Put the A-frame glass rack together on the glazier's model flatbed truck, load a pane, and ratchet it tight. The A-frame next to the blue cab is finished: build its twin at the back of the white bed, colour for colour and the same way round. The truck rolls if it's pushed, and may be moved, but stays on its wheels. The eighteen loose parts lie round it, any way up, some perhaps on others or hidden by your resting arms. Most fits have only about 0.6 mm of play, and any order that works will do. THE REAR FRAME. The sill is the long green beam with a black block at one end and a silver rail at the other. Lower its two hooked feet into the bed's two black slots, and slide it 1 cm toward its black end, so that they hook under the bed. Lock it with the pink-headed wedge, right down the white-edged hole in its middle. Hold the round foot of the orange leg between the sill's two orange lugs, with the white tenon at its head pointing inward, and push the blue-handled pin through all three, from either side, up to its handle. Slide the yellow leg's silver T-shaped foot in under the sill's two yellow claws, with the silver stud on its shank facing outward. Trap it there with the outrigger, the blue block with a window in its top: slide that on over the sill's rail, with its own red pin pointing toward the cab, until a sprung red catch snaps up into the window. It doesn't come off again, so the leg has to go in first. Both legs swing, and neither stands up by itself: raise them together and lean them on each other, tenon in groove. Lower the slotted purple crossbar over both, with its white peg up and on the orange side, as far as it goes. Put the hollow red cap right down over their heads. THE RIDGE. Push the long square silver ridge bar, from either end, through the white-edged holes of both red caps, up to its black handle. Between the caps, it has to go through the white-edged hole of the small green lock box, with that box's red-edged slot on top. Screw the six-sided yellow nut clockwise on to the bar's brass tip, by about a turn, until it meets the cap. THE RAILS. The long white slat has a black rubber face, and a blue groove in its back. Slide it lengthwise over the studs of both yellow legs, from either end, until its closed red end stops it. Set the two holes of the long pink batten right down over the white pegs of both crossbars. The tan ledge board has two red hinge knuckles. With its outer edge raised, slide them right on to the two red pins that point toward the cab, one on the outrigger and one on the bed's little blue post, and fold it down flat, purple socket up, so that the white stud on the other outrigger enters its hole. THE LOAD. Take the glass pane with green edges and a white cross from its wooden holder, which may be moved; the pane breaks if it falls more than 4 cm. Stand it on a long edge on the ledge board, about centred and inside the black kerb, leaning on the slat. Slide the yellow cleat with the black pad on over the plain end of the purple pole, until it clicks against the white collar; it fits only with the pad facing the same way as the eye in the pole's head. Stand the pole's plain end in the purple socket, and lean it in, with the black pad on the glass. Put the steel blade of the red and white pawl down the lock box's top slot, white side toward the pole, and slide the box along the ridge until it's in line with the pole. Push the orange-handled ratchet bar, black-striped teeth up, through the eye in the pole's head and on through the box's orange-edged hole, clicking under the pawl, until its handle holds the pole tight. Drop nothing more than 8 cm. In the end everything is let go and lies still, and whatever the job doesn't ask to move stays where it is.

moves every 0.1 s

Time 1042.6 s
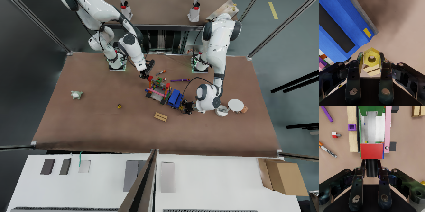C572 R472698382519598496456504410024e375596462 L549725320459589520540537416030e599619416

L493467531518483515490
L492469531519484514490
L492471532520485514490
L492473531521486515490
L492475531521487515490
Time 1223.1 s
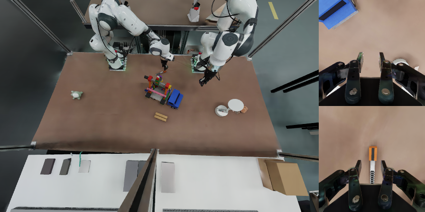C572 R513750448503600505544504410044e415615452 L586678353505600492583500555030e628594469

R507515501496501499500 L500497504
R507515502496501499500 L500498504
R507515502497500498500 L501498504
R507515502497500498500 L502498504
R506516501497500499500 L502498503
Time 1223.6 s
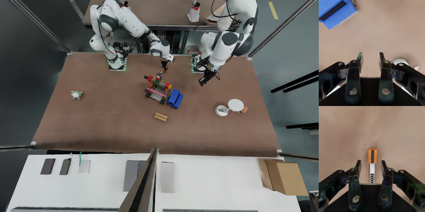C572 R513753448503600505543504410044e417616451 L586678353505600492583500555030e628594469

R505513501496500499500 L502499503
R506511501496500499500 L501500503
R506508502496500499500 L501501503
R506507502497500499500 L501503502
R506507501497500499500 L501503502
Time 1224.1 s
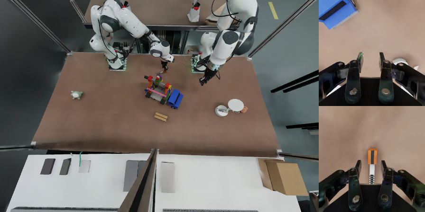C572 R514754448503600505544503410044e417617451 L586677354505600492583500555030e628594470

R505507501497501499500 L500502501
R504507502497501499500
R503505502
R502502501
hold
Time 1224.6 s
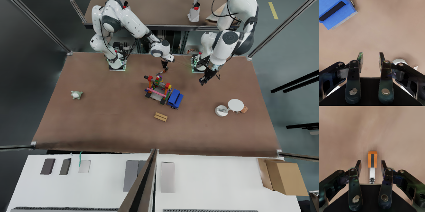C572 R515756449504600502543500410044e419618452 L586677354505600492583500555030e628594471

R500498498
R499499498
hold
hold
hold
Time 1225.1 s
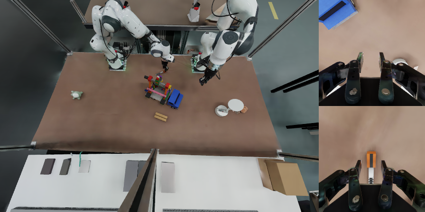C572 R515756449504600502543500410044e419618452 L586677354505600492583500555030e628594471

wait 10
R499505500
R499510501
R499513501
R500515501
R501516500
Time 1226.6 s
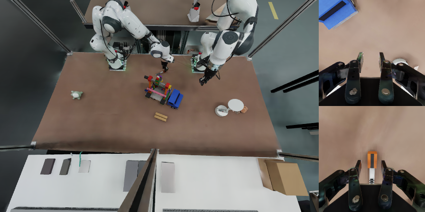C572 R514758449503600502543500410044e420619452 L586677354505599491583500555030e628594471

R502513499
R502512499
R503510499
R503510499
R504510499
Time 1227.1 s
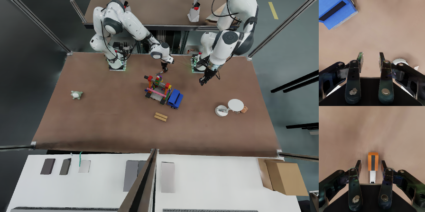C572 R514762449503600502543501410044e421620451 L586677354505599491584500555030e628594471

R504508498
R504506498
R504505498
R504504498
R504504499
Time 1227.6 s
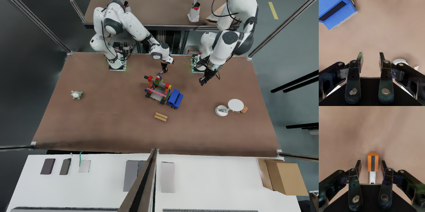C572 R514763449504600502543501410044e422621451 L586677354505599491584500555030e628594471

R504503499
R504503500
R504501500
R504500500
R503500500
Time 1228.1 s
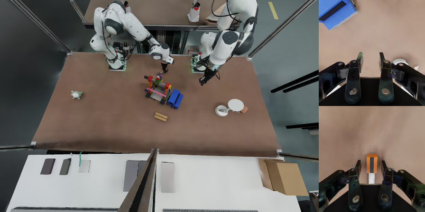C572 R515763449504600502543500410044e422622451 L586677354505599491584500555030e628594471

hold
hold
hold
hold
R499499500500500500460
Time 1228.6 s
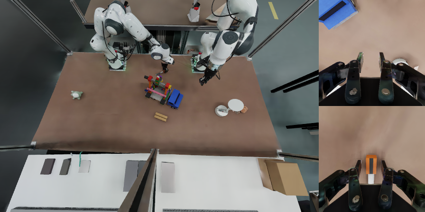C572 R515764449504600502543500410043e423622451 L586677354505600491583500555030e628594471

R499499501500500500460
R499499501500500500460
R499499501500500500473
R499499500500500500478
R499499500500500500478
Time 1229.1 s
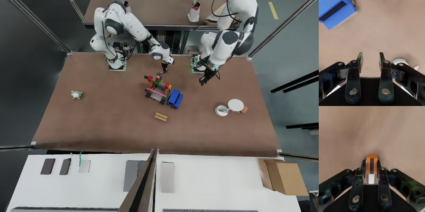C572 R515764449504600502543500410022e422622451 L586677354505600491583500555030e628594471

R499488500500500500478 L496501500500493502532
R499477500 L491501500501485504532
R499462496500498500490 L487502501501480505531
R498450493500496501490 L484502501502479505519
R496447492501494501490 L483503501502481506507
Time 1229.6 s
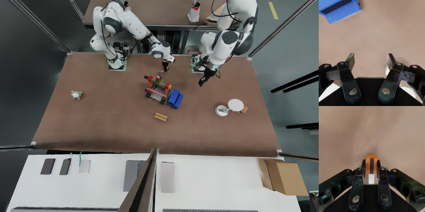C572 R517757447504600500544498410022e420619451 L585677354504600492573503569061e628594470

R495445487501490501490 L482503500503481506500
R494447484502487501490 L481503499503481506500
R494448483502485501490 L481503498503481506500
R494461489503488501490 L483502497503487505500
R495462490503488501490 L482501497503487505500
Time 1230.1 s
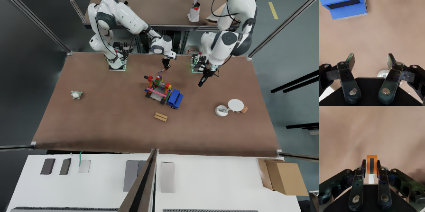C572 R518741440504600498554496416022e413614452 L582678355502600493558505581062e628594470

R495460490503486501490 L481500496503485505500
R496455487503484502490 L479500496503482505500
R496463491504488501490 L481500496503487504500
R497460490504488501490 L481501496503486505500
R497459489504486501490 L480501497504485505500
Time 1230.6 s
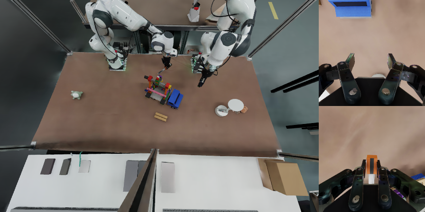C572 R518729433502600498567497425022e409611451 L579679355499600494543506590062e628594469

R497454487504484501490 L480501497504483505500
R497463492504487501490 L482500497503487505500
R497461491504487500490 L481500497504486505500
R497459491504486501490 L481500497504485505500
R497454488504484501490 L479500496504483505500
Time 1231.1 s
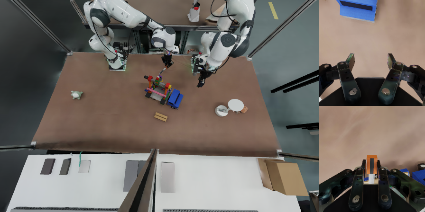C572 R519716426501600497577497436022e407609451 L576679356496600496526505596062e627594468

R497463492504487500490 L481500496504487504500
R498461491504487500490 L481500496504486504500
R497460490504485500490 L480500497505484505500
R497459490504484501490 L480500497505483505500
R497456487505486501490 L478500498506479505500
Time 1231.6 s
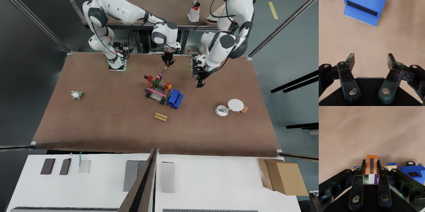C572 R519703419500600496586498448022e405608450 L573680355494600497508504600062e626594466

R497456485505487500490 L476500498506476506500
R495464484505490500490 L474501498507474506500
R493473484505493499490 L474501498508474506500
R491483488505495499490 L474501498508474506500
R489490491505496499490 L474500498508473506500
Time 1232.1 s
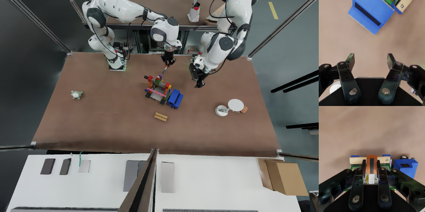C572 R518694410500600496589498454022e404608449 L568680356490599499479499598062e625594464

R491493498505496500490 L474500499509473506500
R493494503505496500490 L474500499509473505500
R495493507505496500490 L474500499509474505500
R496493508505496499490 L473500499510474505500
R496493508505496499490 L473500499510474505500
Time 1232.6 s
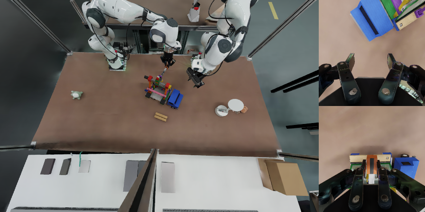C572 R517694408500600497589499454022e404608448 L562681356484599502446490583062e624595462

R496493508505496499490 L474500499511473505500
R496493506504497499490 L474500499511473505500
R496494503503498500490 L474500500511474505500
R497496502 L474499500511474504500
R499499502 L474499500512474504500
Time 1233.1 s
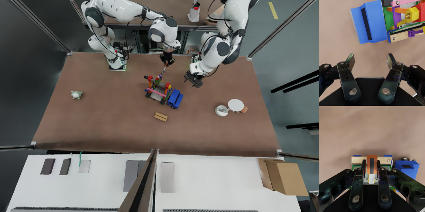C572 R516692409500600501590500457022e403608448 L556682356479598504422481559062e623595459

L473499500512474504500
R501502501 L473499500512474504500
R501502500 L474500500513474504500
R500502499 L474499500513474504500
R501502499 L474499500513475504500
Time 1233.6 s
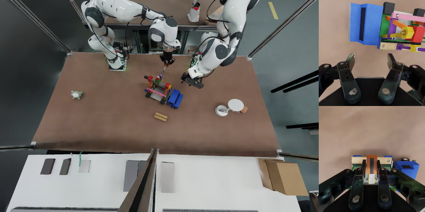C572 R516692410500600501590500457022e403608448 L551683357475596507408474528062e621595457

R501502499 L474499500513475504500
R501502500 L474499500513475503500
R501502500 L473499499514475503500
R501502500 L473499499514475503500
R501502500 L473499499514475503500
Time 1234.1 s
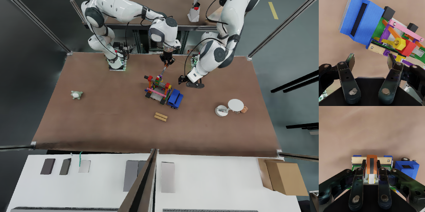C572 R516692410500600501590500457022e403608448 L545683357470595511405471494062e620596454

R501502500 L473499499514475503500
R501502500 L473499499514475503500
R501502500 L473499499515475503500
L473499499515475503500
L473499498515475502500
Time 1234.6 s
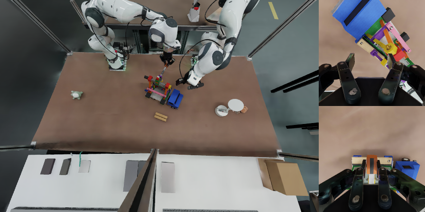C572 R516692410500600501590501457022e403608448 L539684358466593514412474460062e619596452

L473499498515475502500
L473499498515476502500
L472499498515476502500
L473499498515476502500
L472500497515476502500
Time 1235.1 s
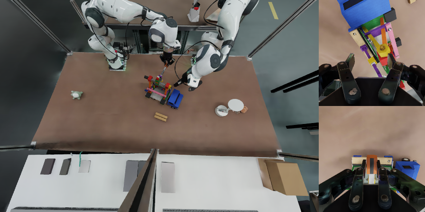C572 R516692410500600501590501457022e403608448 L534685359462591517429483432062e617597449

L472500497515476502500
L472500497515475502500
L468502497515477501500
L465504498514478501500
L462511499511485502500
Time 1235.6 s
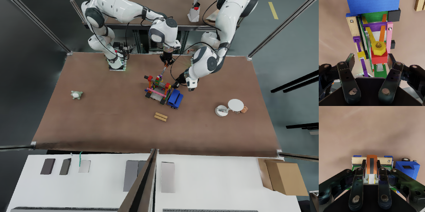C572 R516692410500600501590501457022e403608448 L527687359458589520451496413062e615598447

L462516500507491503500
L465518500505495503500
L473513499504497503500
L478511499503497503500
L481508499503497503500
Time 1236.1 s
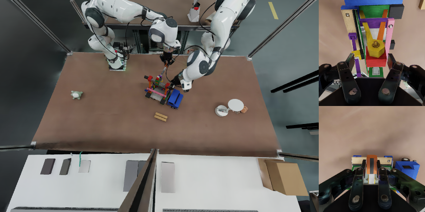C572 R516692410500600501590501457022e403608448 L520693361458588520454499411062e612599443

L482507499503497503500
L483507500503498503500
L485506500503498503500
L485506501503498503500
L485506501503498503500
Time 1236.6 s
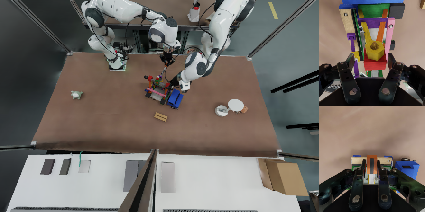C572 R516692410500600501590500457022e403608448 L518696361458588521454499411062e611600442

L485507501503498503500
L485507501503497503500
L486505501503497503500
L488503501502497503500
L489501501502498503500
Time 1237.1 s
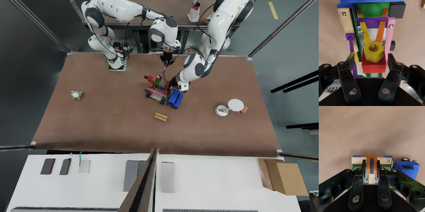C572 R516692410500600501590500457022e403608448 L516698361458588521454499411062e610601441

L490500501503498503500
L491500501503498503500
L491500501503498503500
L493500500502498502500
L495500499
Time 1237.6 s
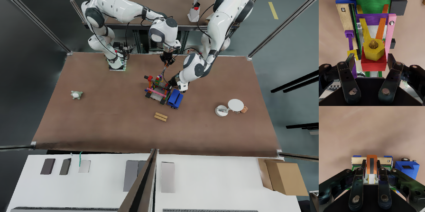C572 R516692410500600501590500457022e403608448 L515698362456587521455499411062e610601441

L497500498
L499499497
L500498497
L500498497
L499498499
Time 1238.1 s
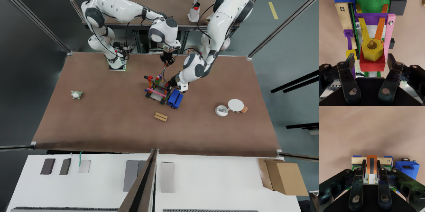C572 R516692410500600501590500457022e403608448 L514698361455587521456499410062e610601440

hold
hold
hold
hold
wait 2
L501500500500500500460
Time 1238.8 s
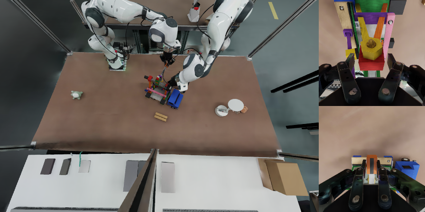C572 R516692410500600501590500457022e403608448 L514698361455587521456499410061e609601440

L501500500500500500460
L501500500500500500460
L501500500500500500460
L501500500500500500460
L501500500500500500460
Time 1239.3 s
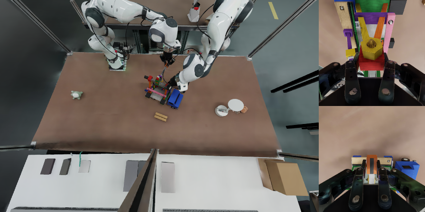C572 R516692410500600501590500457022e403608448 L514698361455587521456499410041e609601440

L501500500500500500460
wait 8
R499500498
R498500497499501500490
R498500495
R498500494
R497500494
R496500494
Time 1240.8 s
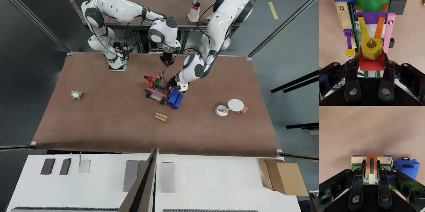C572 R516692409500600501590500456022e403608448 L514698361455587521456499410041e609601440

R496499494
R496499494
R496499493
R495499493
R494499491
